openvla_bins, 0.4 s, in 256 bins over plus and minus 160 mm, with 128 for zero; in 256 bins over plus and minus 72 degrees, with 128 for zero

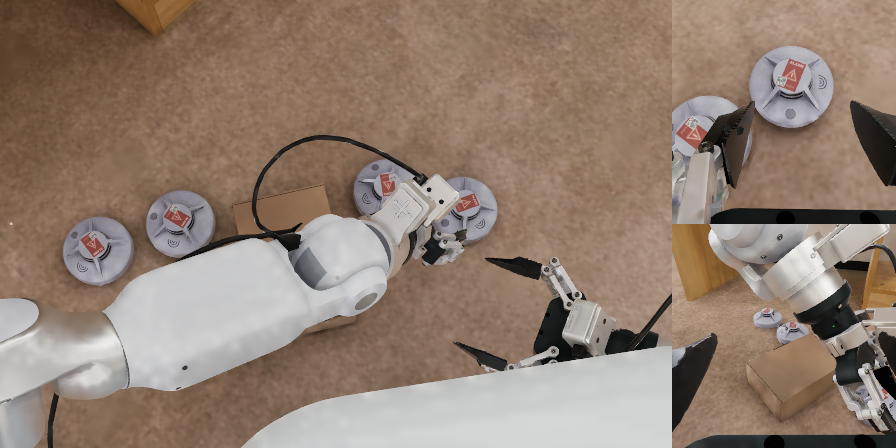R 144 82 928, -90 -33 29, 41 -87 27, 98. L 143 -11 1133, 47 -15 87, 65 72 -23, 65. Camera 1192, 0 -30 -95

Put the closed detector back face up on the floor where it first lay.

127 128 128 128 128 128 255 119 131 113 128 128 128 171
